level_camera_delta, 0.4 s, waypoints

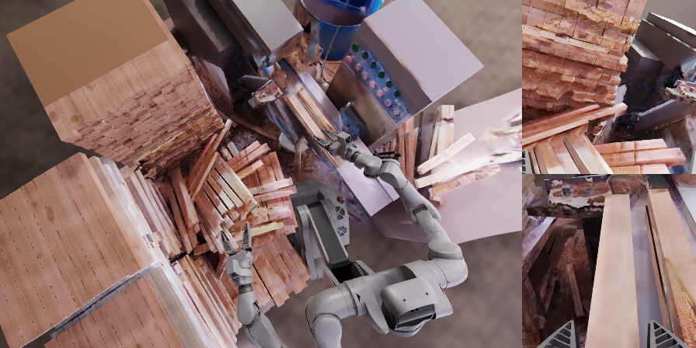R 316 1158 430, -51 57 65, 81 6 58, 53. L -115 1062 -49, -22 33 92, 88 -33 33, 119. Camera 1208, 0 98 18, 100 0 0

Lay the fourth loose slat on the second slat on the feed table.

R514444478504500503502 L500500500500500500500
